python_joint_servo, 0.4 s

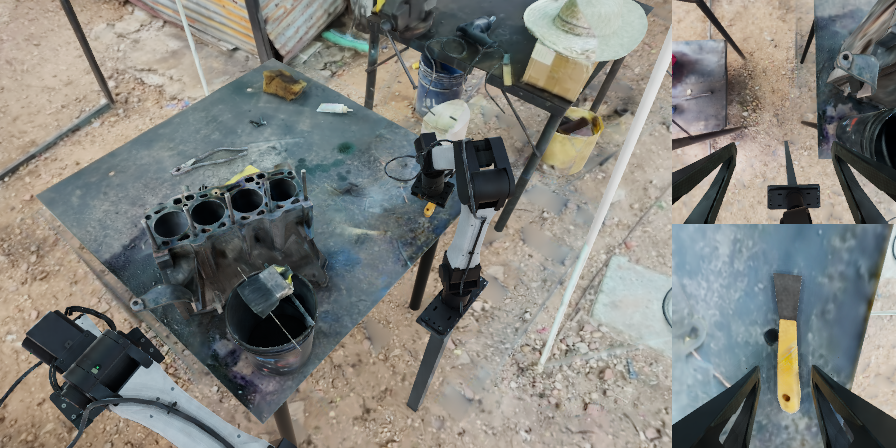R joints -39 93 49 -30 12 40, 221 -537 24, 6 -33 -94, -99 -17 -1, 54. L joints 12 78 99 -84 6 10, 281 352 308, 47 0 -88, 0 -100 0, 98. Camera -174 332 1052, 41 -47 -78, -75 -66 0
right.servo_j([-0.688, 1.628, 0.855, -0.532, 0.215, 0.692])
right.gripper.move(0.054)
left.servo_j([0.209, 1.358, 1.731, -1.460, 0.105, 0.181])
left.gripper.move(0.098)

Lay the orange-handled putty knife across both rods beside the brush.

right.servo_j([-0.685, 1.641, 0.848, -0.528, 0.220, 0.691])
